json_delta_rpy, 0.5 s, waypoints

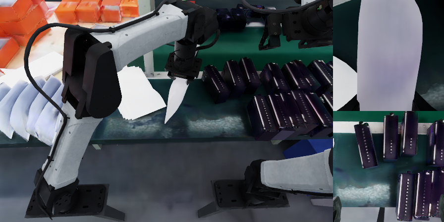R 278 -303 305, 49 0 -87, 2 -100 1, 98. L 344 -80 122, 20 -5 -98, -31 -95 -2, 37. Camera -83 -3 549, 57 -4 -82, -4 -100 2

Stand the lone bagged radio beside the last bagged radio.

{"left": {"position": {"x": 5.7, "y": 6.9, "z": 8.2}, "rotation": {"roll": -0.4, "pitch": -0.8, "yaw": 1.4}, "grip": 0.00}}
